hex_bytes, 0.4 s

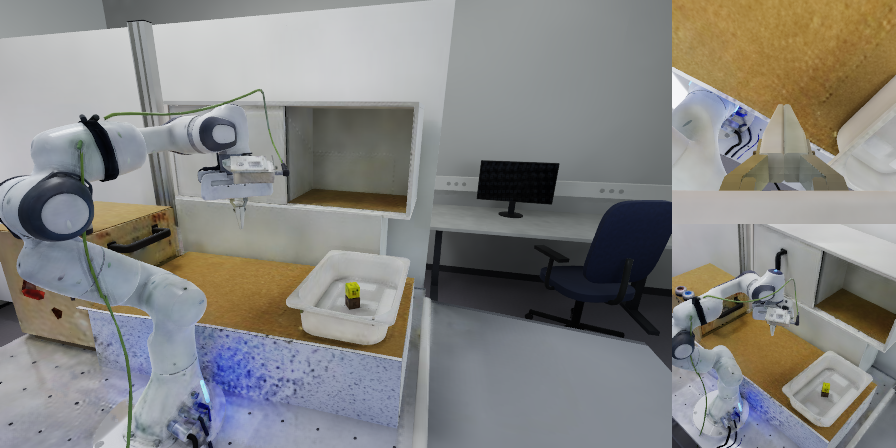R -284 304 989, 2 100 -6, 95 0 32, 0. Camera 561, 0 29 96, 100 0 0

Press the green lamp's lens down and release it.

A5A29B73A80183B829FFF
